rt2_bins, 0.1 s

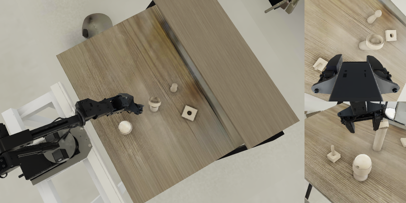R 276 -2 112, 41 -2 -91, 53 -81 25, 53. Camera 265 -151 930, 9 16 -98, 88 -48 0

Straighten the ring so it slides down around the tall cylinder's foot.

0 131 127 128 125 130 134 1
